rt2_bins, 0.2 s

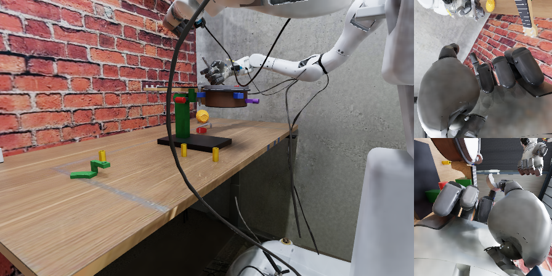R 580 -79 321, -49 87 3, -65 -39 65, 10, tips -59 -153 225, -58 -171 224, -30 -140 134, -6 -137 139, 10 -146 127. L 532 84 444, 1 -92 -39, 100 0 1, 29, tips -60 151 218, -58 190 218, -28 153 120, -7 157 116, 12 161 110. Camera 28 820 242, 52 -83 -22, -85 -53 0

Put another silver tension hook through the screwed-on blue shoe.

0 114 152 146 148 134 144 255 128 128 128 128 128 128 128 128 128 128 128 128 128 128 128 128 128 128 128 128 128 170 128 128 128 128 128 128 128 128 128 128 128 128 128 128 128
